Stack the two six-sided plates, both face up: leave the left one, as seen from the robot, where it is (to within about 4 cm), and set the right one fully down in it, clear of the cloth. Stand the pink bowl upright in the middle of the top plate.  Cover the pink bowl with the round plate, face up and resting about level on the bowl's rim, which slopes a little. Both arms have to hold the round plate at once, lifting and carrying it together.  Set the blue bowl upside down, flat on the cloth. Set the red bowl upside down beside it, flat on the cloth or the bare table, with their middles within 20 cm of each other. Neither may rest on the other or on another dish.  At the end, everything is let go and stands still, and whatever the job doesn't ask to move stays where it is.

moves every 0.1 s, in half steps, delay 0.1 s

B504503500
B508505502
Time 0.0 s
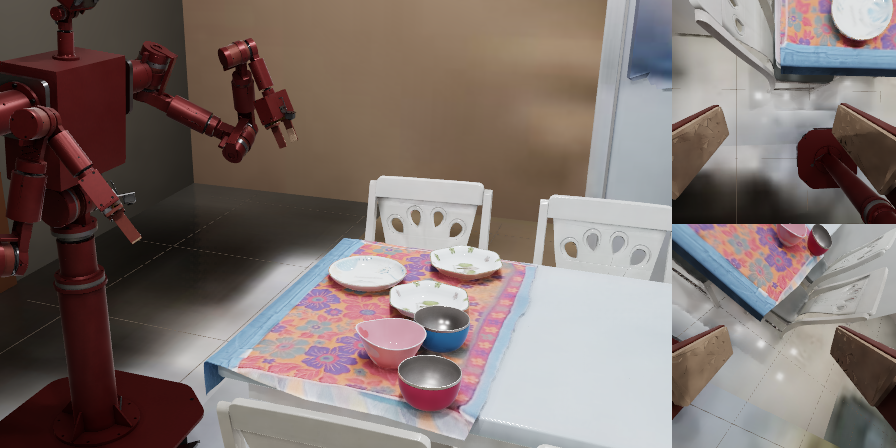C520 R401644625559578480521461410074e338652619 L467644820537592485465499406074e432643854 E500538

B513507502
B516509503
B517510503
B517510504
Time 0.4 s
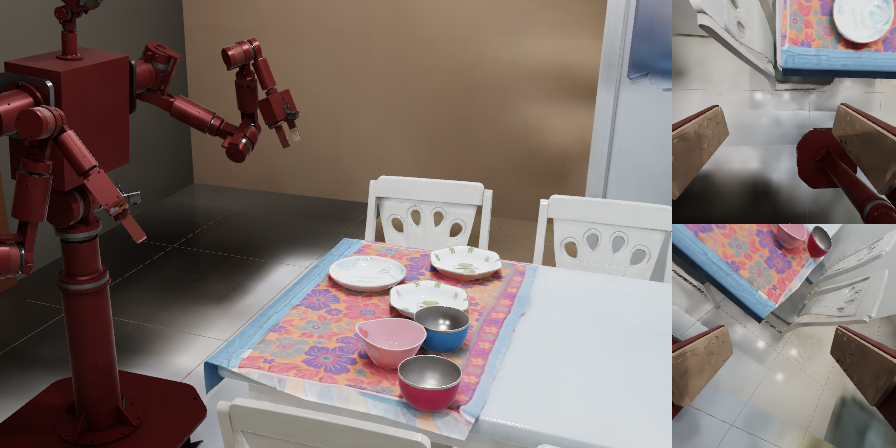C520 R404644626559578480521461410074e341652619 L470644820537592485465499406074e435643855 E500538

B517510504
B517510504
B517510504
B517510504
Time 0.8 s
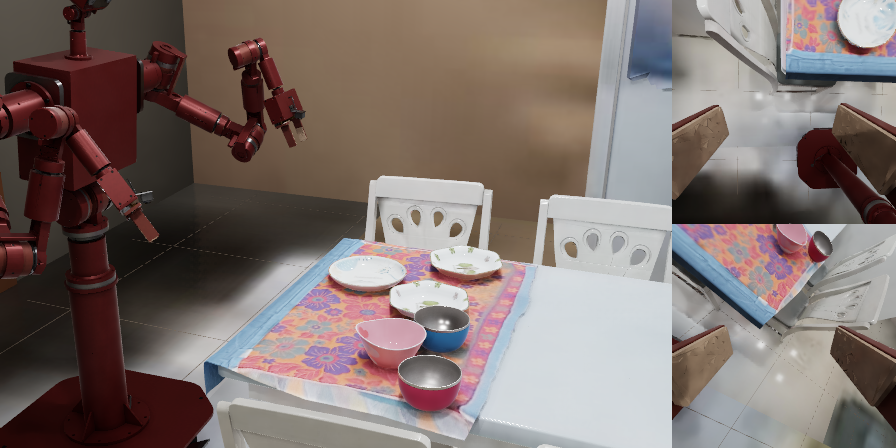C520 R410644627559578481522461411074e347652620 L475644822537592486466499406074e439643856 E500538

B516510504
B516510504
B516510504
B517510504
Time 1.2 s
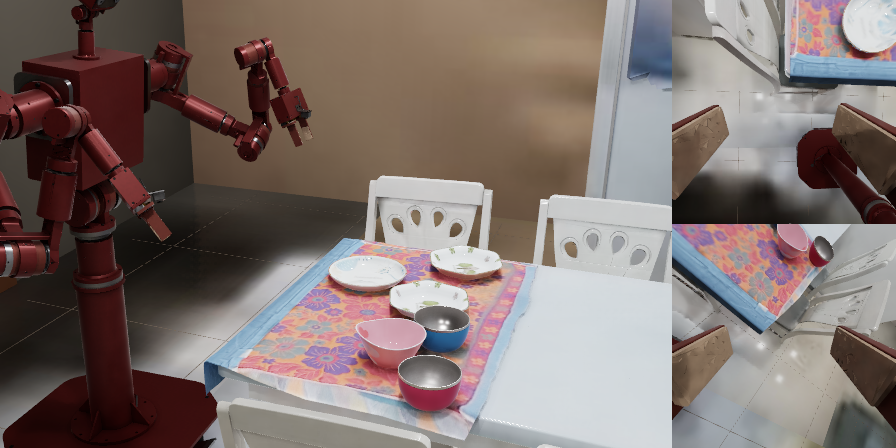C520 R416644629560578481523461411074e353652621 L479644824537592486466499406074e443643858 E500538

B517510504
B517510503
B517510504
B517510504
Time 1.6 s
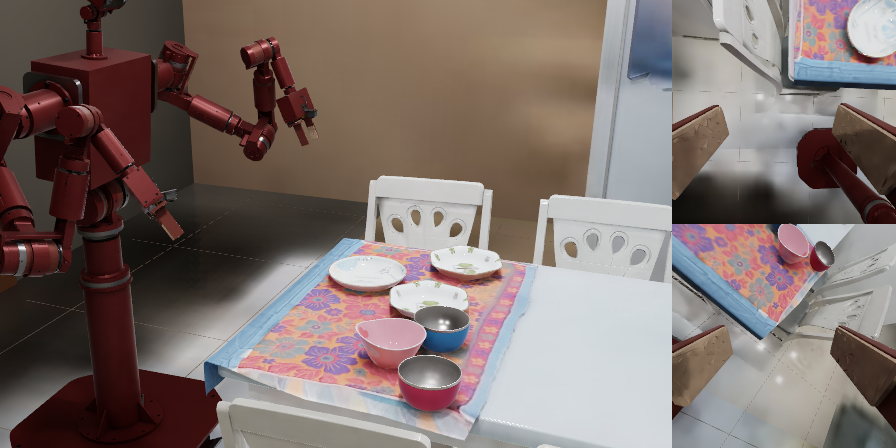C520 R422644630560578482523461411074e359652622 L484644826537592486467499406074e447643860 E500538

B517510504
B517510504
B517510504
B517510504
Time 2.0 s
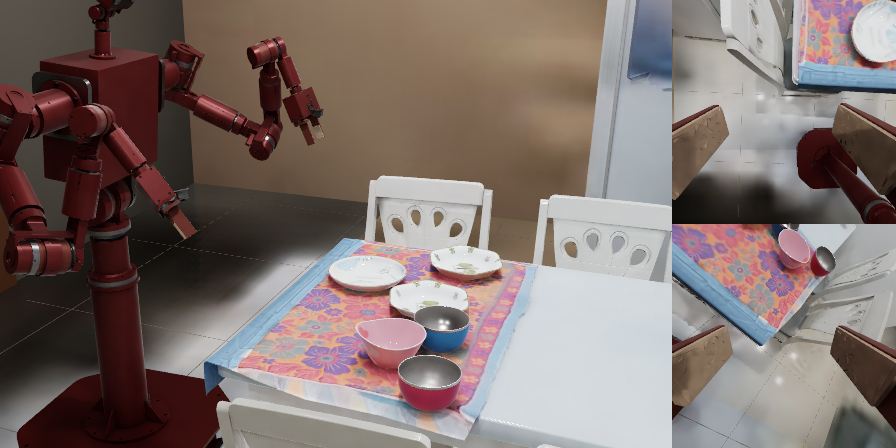C520 R428644632560578482524461411074e365652623 L488644828537592487468499405074e452643862 E500538

B516509504
B516509504
B516509503
B517510503
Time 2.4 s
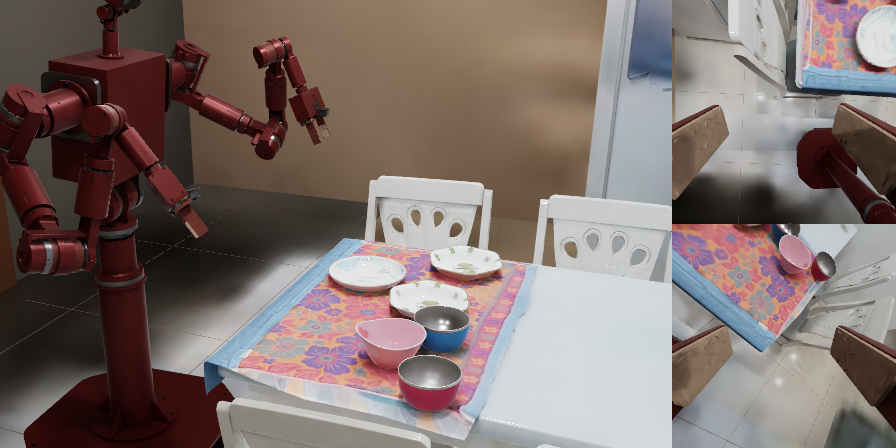C520 R433644633560578483525461411074e370652624 L492644830537592487468499405074e455643863 E500538

B517510504
B517510504
B517510504
B517510504
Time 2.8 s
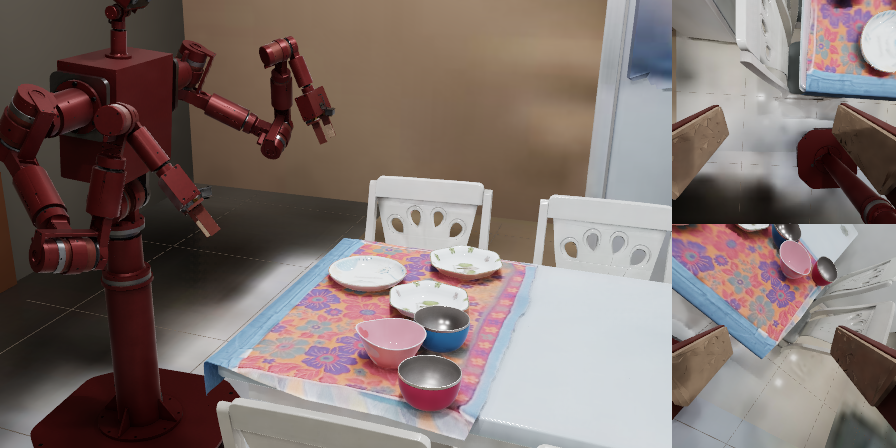C520 R439644635560578483525461411074e376652626 L497644832537592487469499405074e460643865 E500538

B517510504
B517510504
B517510504
B517510504
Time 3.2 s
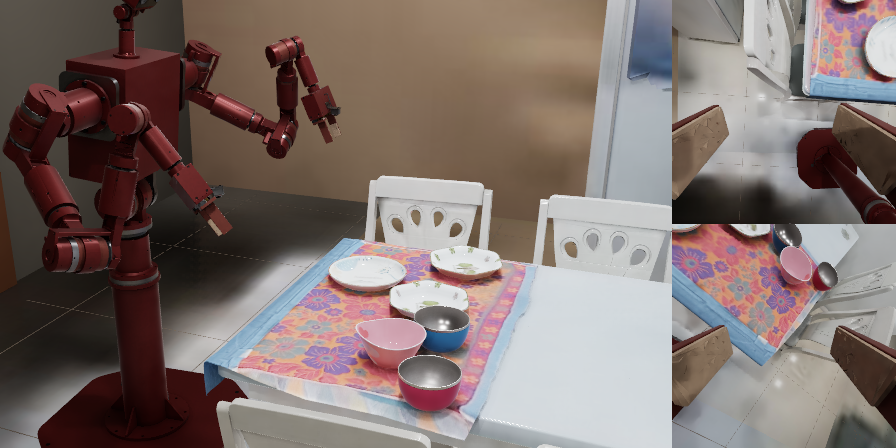C520 R445644637560578483526461412074e382652627 L501644834537592487470499405074e464643867 E500538

B517510504
B517510504
B516510504
B516510503
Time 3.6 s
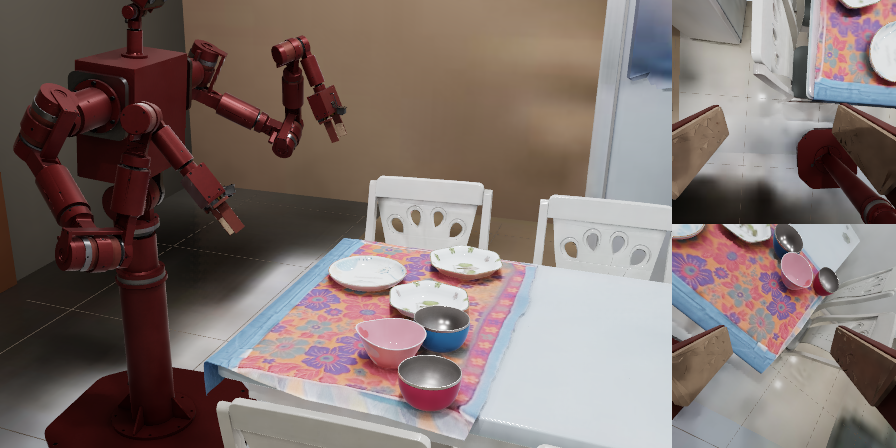C520 R450644638560578484527461412074e387652628 L505644836538592488470499404074e467643869 E500538

B516510503
B517510504
B517510504
B517510504
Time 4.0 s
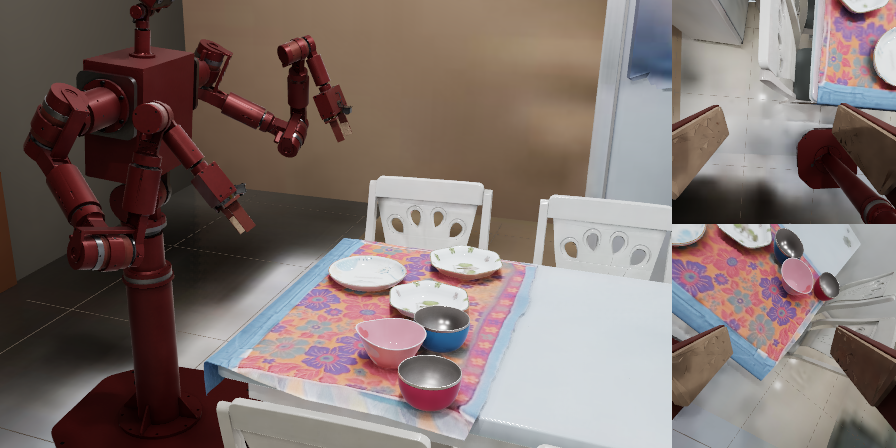C520 R456644640560578484527461412074e394652630 L509644839538592488471499404074e472643871 E500538

B517510504
B517510504
B517509504
B517509504
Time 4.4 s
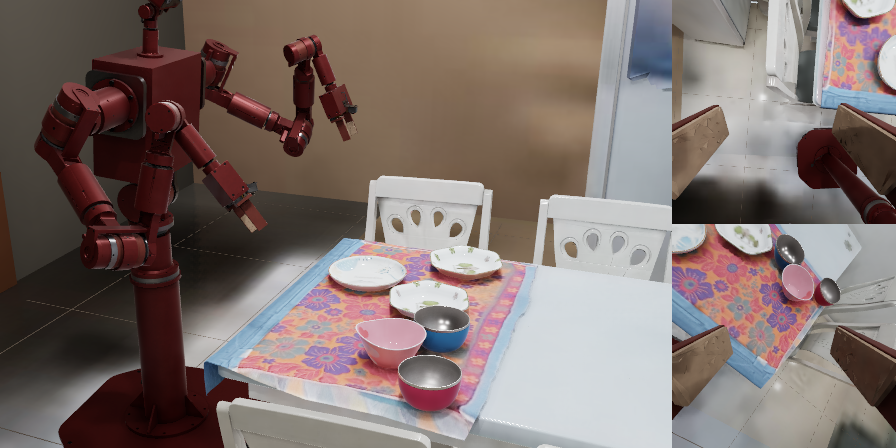C520 R462644642561578485528461412074e400652631 L514644841538592488472499404074e476643873 E500538

B517510504
B517510504
B517510504
B517510504
